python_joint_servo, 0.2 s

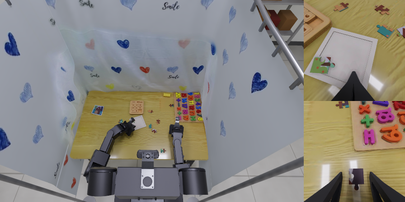R joints -7 1 5 -98 1 -10 60, 472 -201 34, 71 -7 -70, -9 -100 1, 45. L joints 18 -21 -20 82 27 -35 -45, 474 120 15, 48 -58 -66, -77 -64 -1, 0. Camera -145 -12 1288, 56 0 -83, 1 -100 1
right.servo_j([-0.129, 0.024, 0.089, -1.705, 0.020, -0.179, 1.047])
right.gripper.move(0.045)
left.servo_j([0.317, -0.370, -0.355, 1.436, 0.476, -0.602, -0.778])
left.gripper.move(0.000)

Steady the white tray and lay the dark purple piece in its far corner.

right.servo_j([-0.134, 0.030, 0.088, -1.696, 0.009, -0.175, 1.047])
right.gripper.move(0.046)
left.servo_j([0.313, -0.369, -0.358, 1.432, 0.477, -0.602, -0.785])
